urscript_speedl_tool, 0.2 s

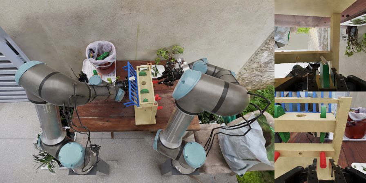R 154 877 622, -86 50 -6, -7 1 100, 30. L 19 869 608, 97 -9 22, -22 -1 97, 36. Camera 1036, 0 85 52, 100 0 0

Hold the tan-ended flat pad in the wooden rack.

speedl(in_tool([-0.002, 0.001, 0.009, 0.00, 0.00, 0.00]), a=5) # right
rq_move(167) # right
speedl(in_tool([0.003, -0.001, 0.010, 0.00, 0.00, 0.00]), a=5) # left
rq_move(150) # left
